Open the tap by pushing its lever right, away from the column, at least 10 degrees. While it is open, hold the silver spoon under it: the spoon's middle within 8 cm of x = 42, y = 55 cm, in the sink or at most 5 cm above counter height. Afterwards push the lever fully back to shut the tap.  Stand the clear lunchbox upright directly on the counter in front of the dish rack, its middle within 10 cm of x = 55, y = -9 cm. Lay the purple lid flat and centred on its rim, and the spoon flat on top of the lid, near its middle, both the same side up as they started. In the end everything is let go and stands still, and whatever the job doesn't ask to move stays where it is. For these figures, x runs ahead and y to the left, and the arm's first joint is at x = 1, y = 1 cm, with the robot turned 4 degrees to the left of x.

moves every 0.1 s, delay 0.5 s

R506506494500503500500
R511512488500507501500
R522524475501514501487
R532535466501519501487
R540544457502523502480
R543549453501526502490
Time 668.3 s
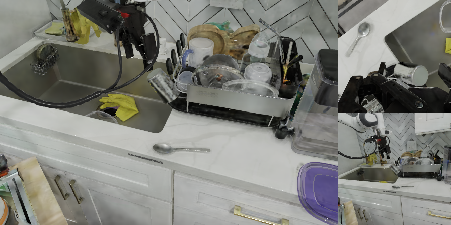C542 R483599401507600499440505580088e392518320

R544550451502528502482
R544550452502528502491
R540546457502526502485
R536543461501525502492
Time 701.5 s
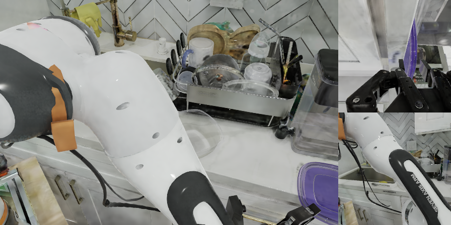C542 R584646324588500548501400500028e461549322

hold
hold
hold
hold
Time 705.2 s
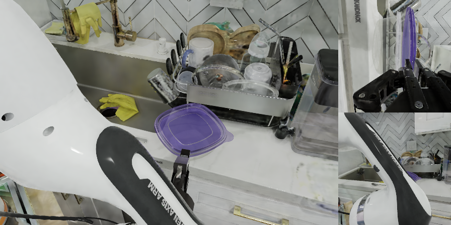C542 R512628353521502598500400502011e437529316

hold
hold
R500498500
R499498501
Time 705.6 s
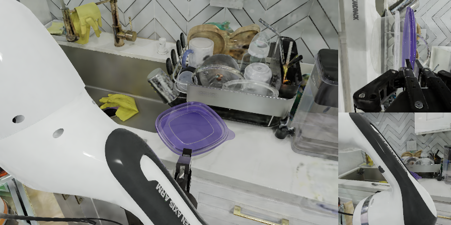C542 R513627353519501598499400501011e438530316

R499498501
R499498501
R499498500
R499498500
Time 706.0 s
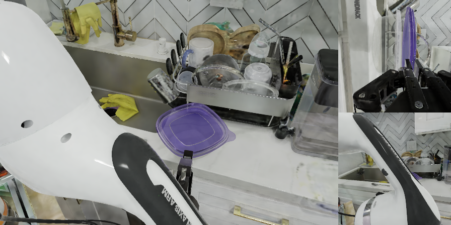C542 R514628352519500598500400500011e440531316

R499498500
R499498500
R499498500
hold
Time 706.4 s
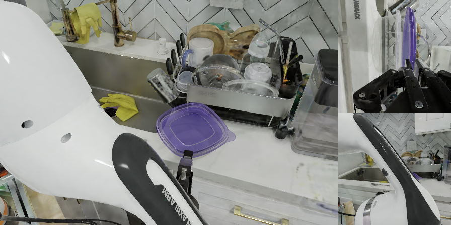C542 R514628352518500598500400500011e440531316

hold
hold
hold
hold
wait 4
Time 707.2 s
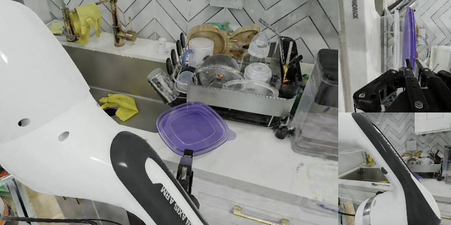C542 R514627352518500598500400500011e439530316

hold
R502505501
R502508502
R502510502
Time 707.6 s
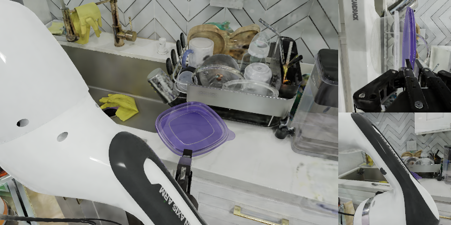C542 R513627353519500598501400500011e439530316

R502512503
R502511503
R503510502
R503509502
R503509502
R503508502
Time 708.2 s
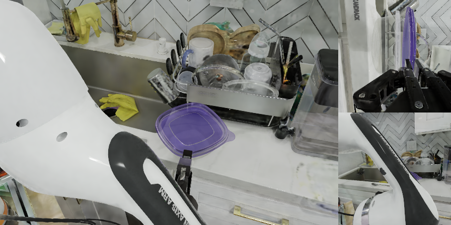C542 R513628352519500598501400500011e439530316

R503508502
R504508502
R504505501
R505502500
R505500499
R503499499
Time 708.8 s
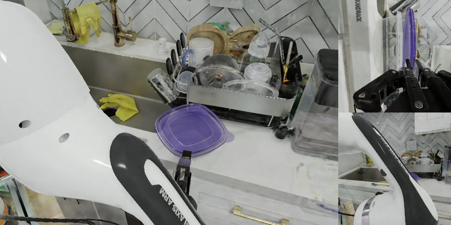C542 R513629353519501598501400500011e440530316

R502499500
hold
hold
hold
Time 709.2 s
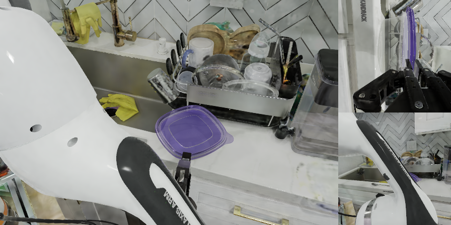C542 R513631353519501598501400501011e441531316

hold
hold
hold
hold
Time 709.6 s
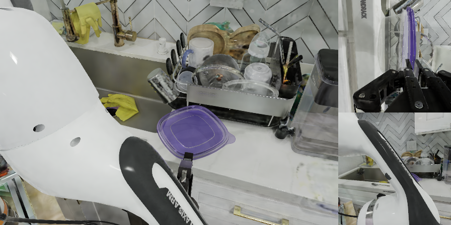C542 R514631353519501598500400501011e442532316

R500499500500500500520
R500499500500500500520
R500499500500500500520
R500499500500500500510
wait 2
